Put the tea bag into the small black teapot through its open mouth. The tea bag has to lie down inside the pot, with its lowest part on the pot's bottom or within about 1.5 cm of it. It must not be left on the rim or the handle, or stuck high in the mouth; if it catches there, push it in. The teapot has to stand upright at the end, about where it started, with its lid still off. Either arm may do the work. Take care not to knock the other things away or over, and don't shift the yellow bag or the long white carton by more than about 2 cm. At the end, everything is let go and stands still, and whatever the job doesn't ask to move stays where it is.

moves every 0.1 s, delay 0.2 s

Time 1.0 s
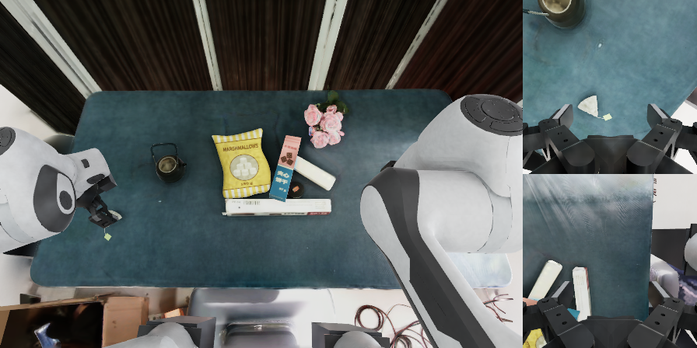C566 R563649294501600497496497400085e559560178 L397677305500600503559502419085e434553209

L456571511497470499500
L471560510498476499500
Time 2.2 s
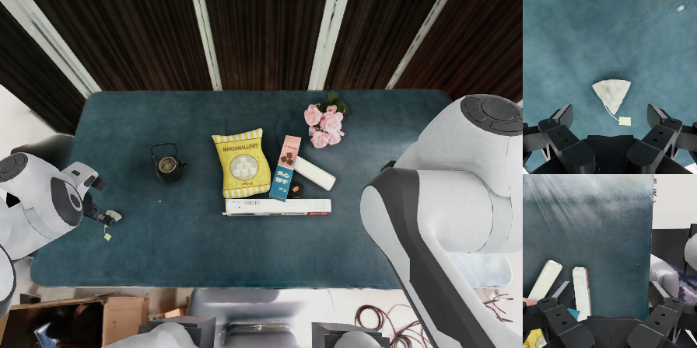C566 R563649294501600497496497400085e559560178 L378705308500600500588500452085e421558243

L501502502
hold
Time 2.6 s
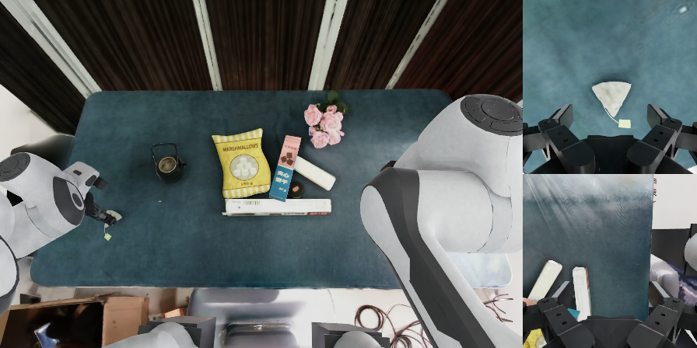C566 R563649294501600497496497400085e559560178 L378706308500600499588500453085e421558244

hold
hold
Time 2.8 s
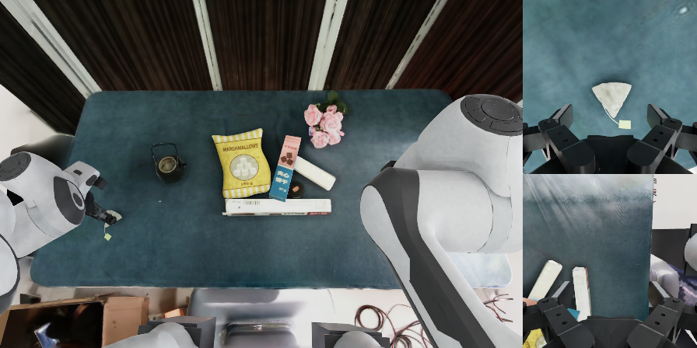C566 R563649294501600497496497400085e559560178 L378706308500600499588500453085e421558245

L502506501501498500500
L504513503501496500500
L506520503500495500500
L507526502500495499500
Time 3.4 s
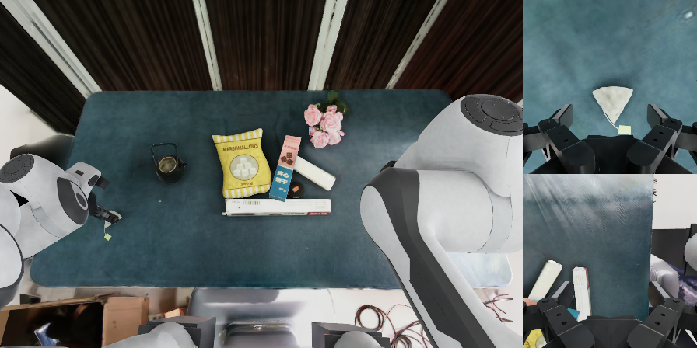C566 R563649294501600497496497400085e559560178 L379709309500600501590500457085e420559247

L500514501
L499508502
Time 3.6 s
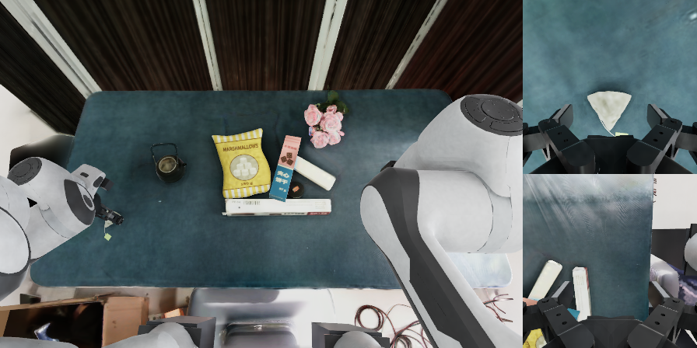C566 R563649294501600497496497400085e559560178 L380712309500600500591500459085e420561250

L500503502
L500501502
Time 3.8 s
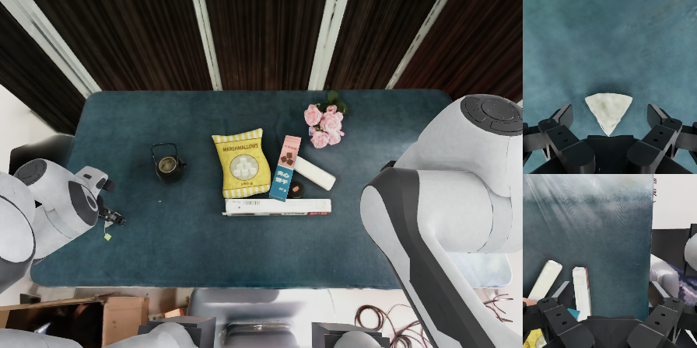C566 R563649294501600497496497400085e559560178 L380715309500600500591500459085e419562253

L500500502
hold
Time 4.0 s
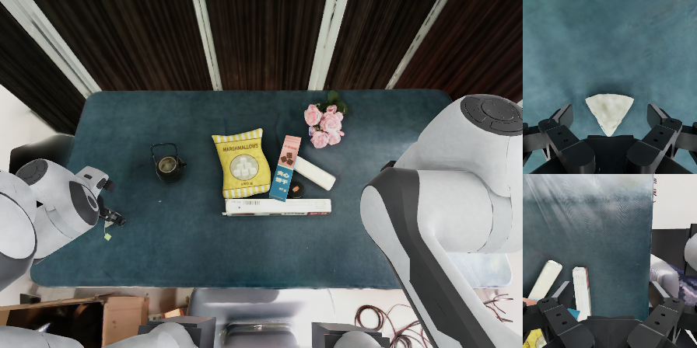C566 R563649294501600497496497400085e559560178 L380715309500600499591500459085e419562253

L501500501501500499460
L501500500500500499460
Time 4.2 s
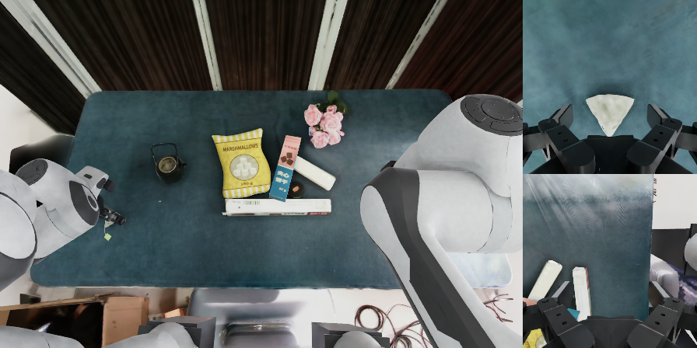C566 R563649294501600497496497400085e559560178 L380715309500600500591500459085e419562253

L500501499500501500460
L498500499500501500460
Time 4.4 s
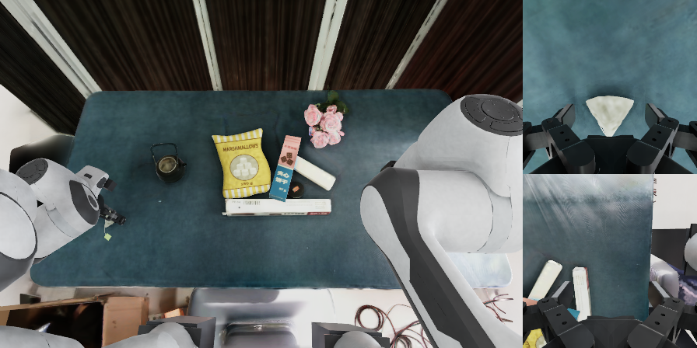C566 R563649294501600497496497400085e559560178 L380715310500600500592500460076e419562253

L498500499500501500460
L498500499500501500460
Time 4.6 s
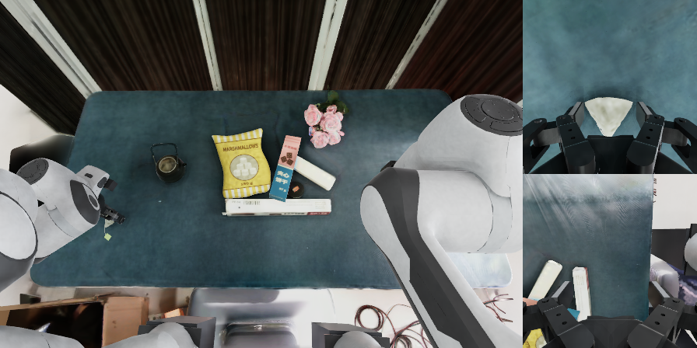C566 R563649294501600497496497400085e559560178 L381715310500600500592500460056e419562253

L498500499500501500460
L499500499500501500469
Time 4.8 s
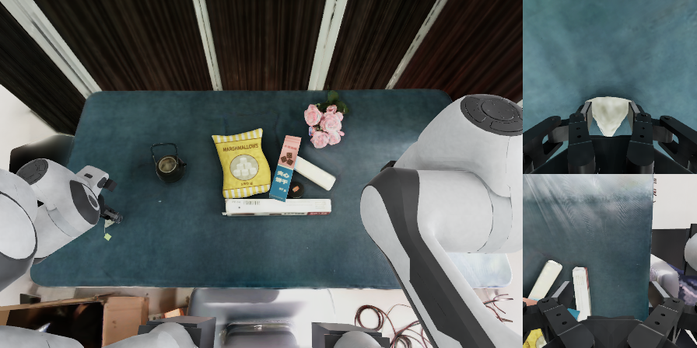C566 R563649294501600497496497400085e559560178 L380715310500600500592500460036e419562253

L499500499500501500470
L500500500500501500470
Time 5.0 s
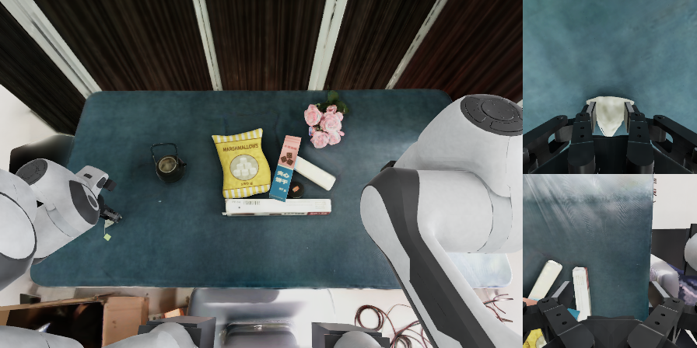C566 R563649294501600497496497400085e559560178 L380715310500600500592500460031e419562253

hold
hold
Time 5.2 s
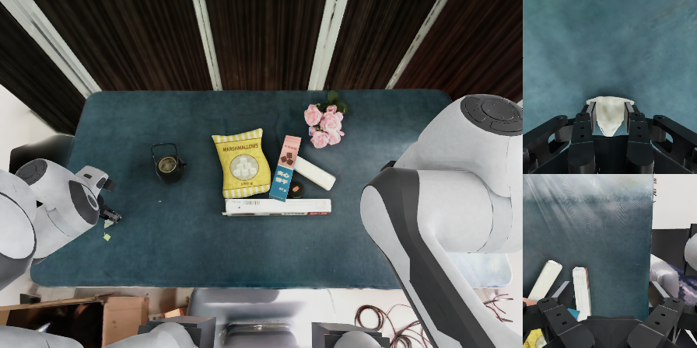C566 R563649294501600497496497400085e559560178 L380715310500600500592500460031e419562253

hold
hold
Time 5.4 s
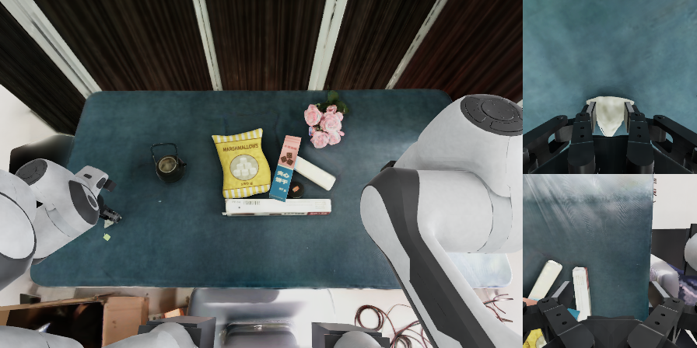C566 R563649294501600497496497400085e559560178 L380715310500600500591500459031e419562253

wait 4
L501488501
L502476502
L514457513
L527439522
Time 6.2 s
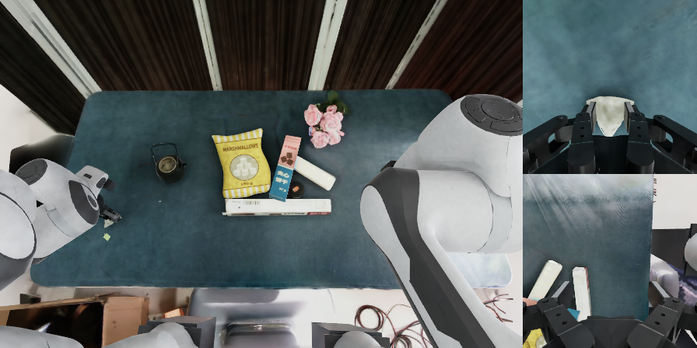C566 R563649294501600497496497400085e559560178 L380715310500600500591500459031e419562253

L545436536
L557439545
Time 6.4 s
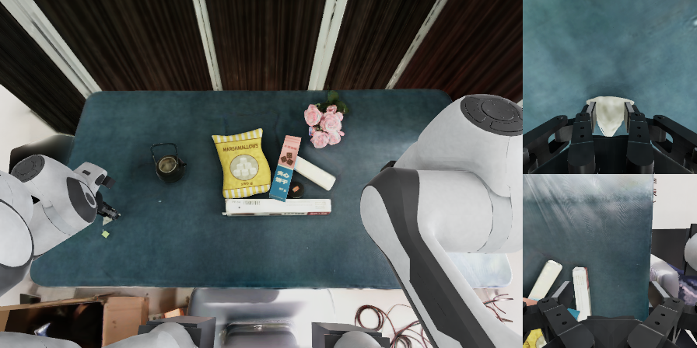C566 R563649294501600497496497400085e559560178 L381711312500600501591500458031e420561250

L565455551
L568470554498498500490
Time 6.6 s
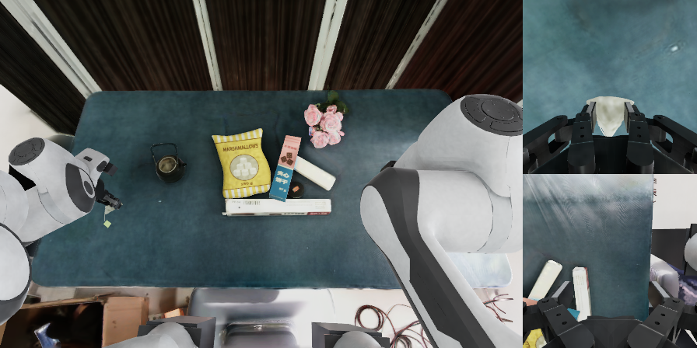C566 R563649294501600497496497400085e559560178 L387702319500600502590500457031e424558245

L565487554497498501490
L561498554496497501490
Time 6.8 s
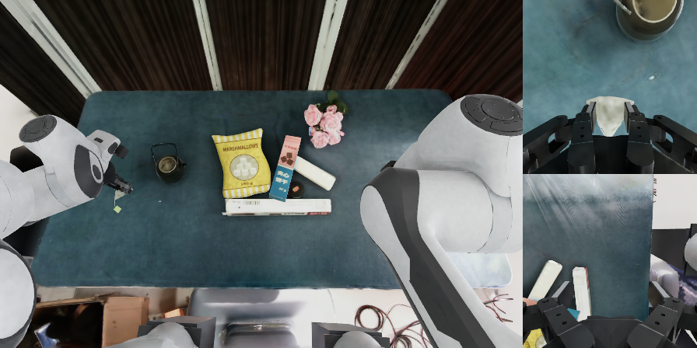C566 R563649294501600497496497400085e559560178 L397694328501600503590501457031e427557243

L550511548496497501490
L540520542495497501490
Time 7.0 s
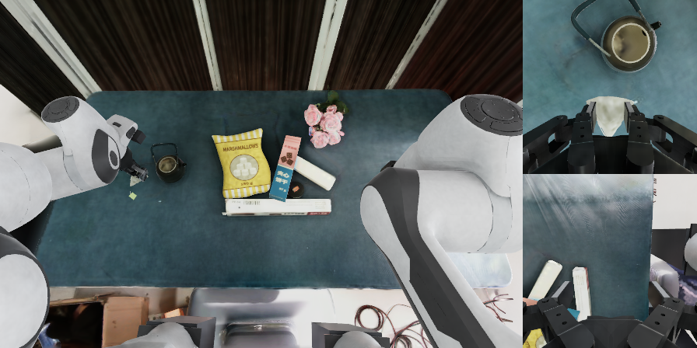C566 R563649294501600497496497400085e559560178 L408691337501600504590501457031e429557245

L524525529495497502490
L513526519496497502490
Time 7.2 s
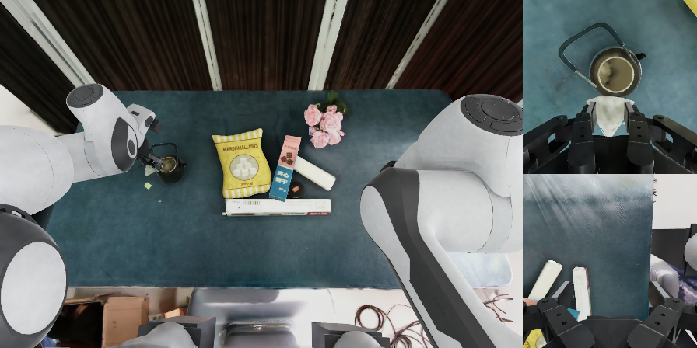C566 R563649294501600497496497400085e559560178 L417692344502600504590500456031e431559250

L503517510497497502490
L499508505498497502490
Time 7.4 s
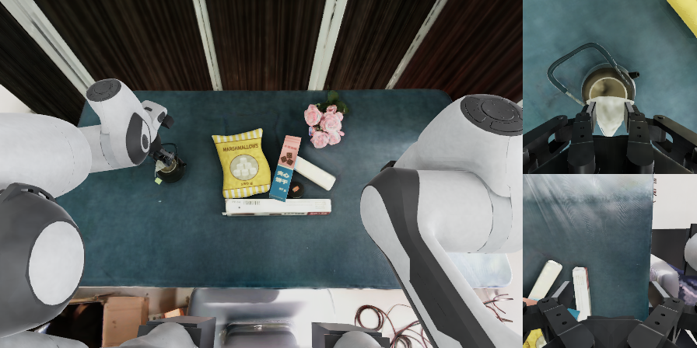C566 R563649294501600497496497400085e559560178 L422696349502600502590499457031e431562256

L498501504499497502490
L498497503500497502490
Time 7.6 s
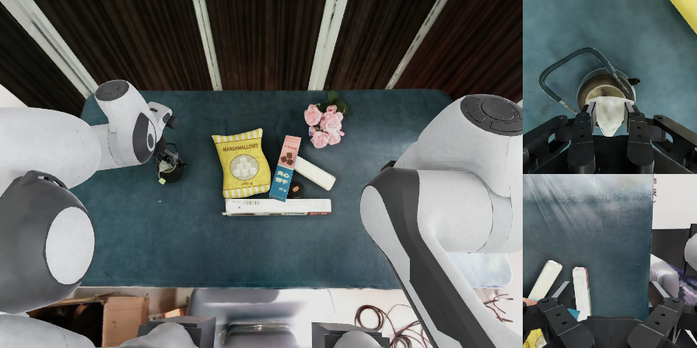C566 R563649294501600497496497400085e559560178 L423700350502600500590499457031e431564259

L498496502500497502490
L498497501500497502490
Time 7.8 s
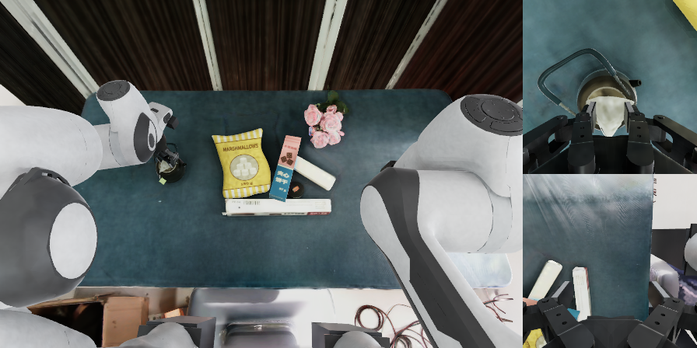C566 R563649294501600497496497400085e559560178 L423701350502600500590498457031e431564260

L498497500
L499498499
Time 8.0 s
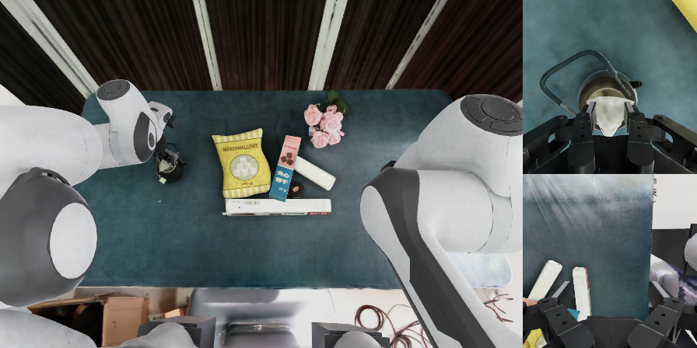C566 R563649294501600497496497400085e559560178 L423700351502600501591499458031e431564260

L499498499
L499498498
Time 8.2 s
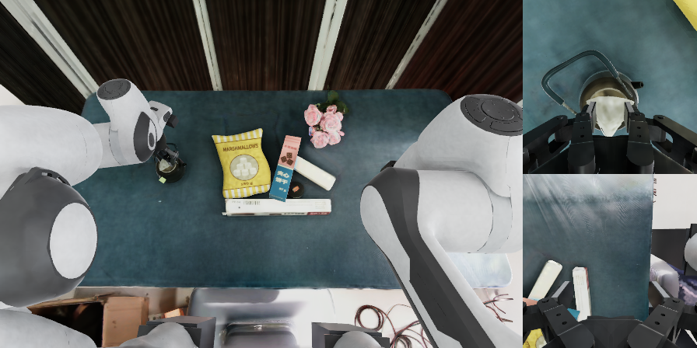C566 R563649294501600497496497400085e559560178 L422700351501600501591500459031e431564260

L499498498
L499498498
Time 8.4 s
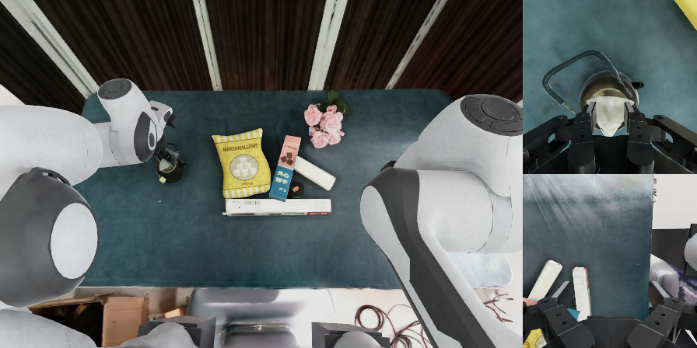C566 R563649294501600497496497400085e559560178 L422700351500600501591500459031e432564260

L500498498
L500498498
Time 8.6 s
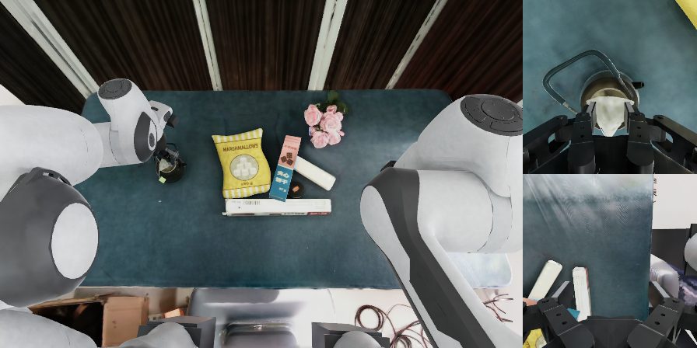C566 R563649294501600497496497400085e559560178 L422700351500600501591500459031e432564260

L501498498
L501499498
L500499498
L500500498
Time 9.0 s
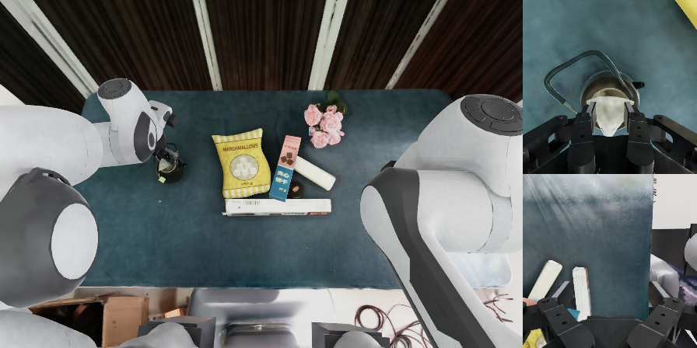C566 R563649294501600497496497400085e559560178 L422700351500600501591500459031e432564260

L500500498
hold
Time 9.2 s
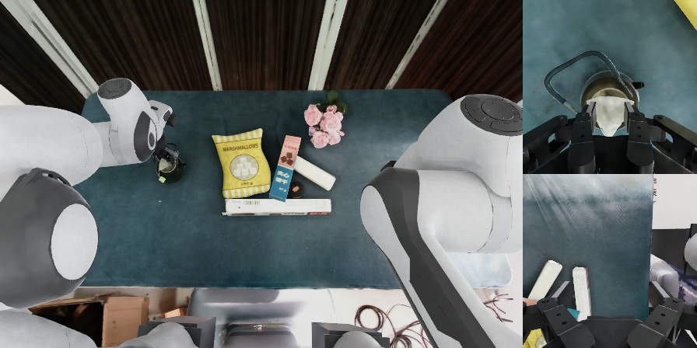C566 R563649294501600497496497400085e559560178 L422700351500600501591500459031e432564260

hold
hold
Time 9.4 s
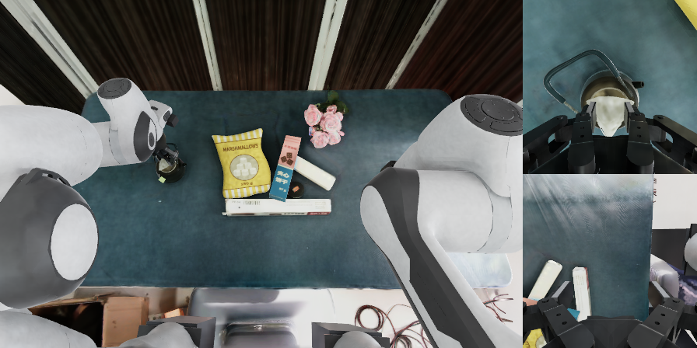C566 R563649294501600497496497400085e559560178 L422700351500600500591500459031e432564260

hold
L500503499
L499506499
L499508499
L499509500
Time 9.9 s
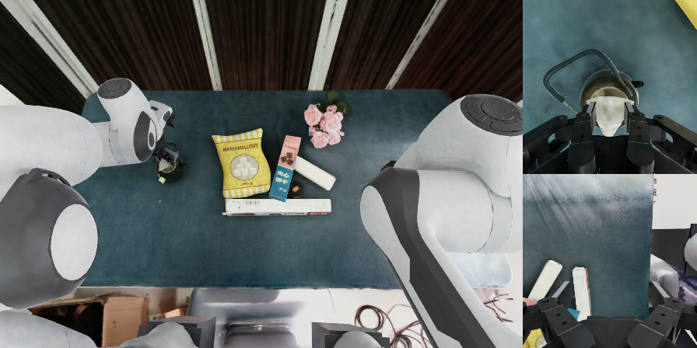C566 R563649294501600497496497400085e559560178 L422700351500600500591500459031e432564260

L499508502
L499507503
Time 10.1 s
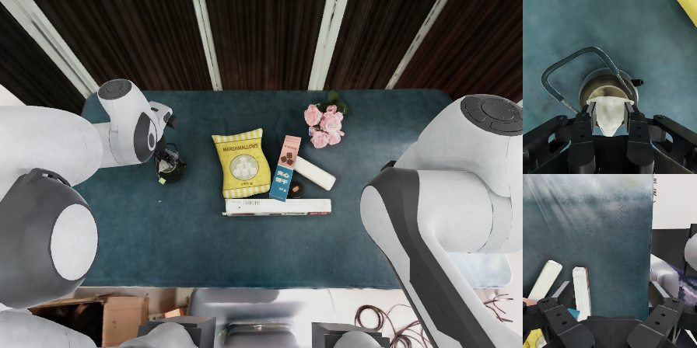C566 R563649294501600497496497400085e559560178 L422700350500600500591500459031e432564260

L499506504501500500522
L499506504501500500522
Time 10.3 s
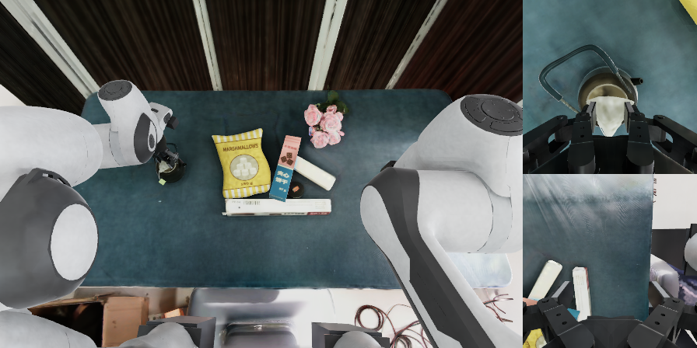C566 R563649294501600497496497400085e559560178 L422701350500600499591500459031e432564260

L499505504501500500522
L499505504501500500513
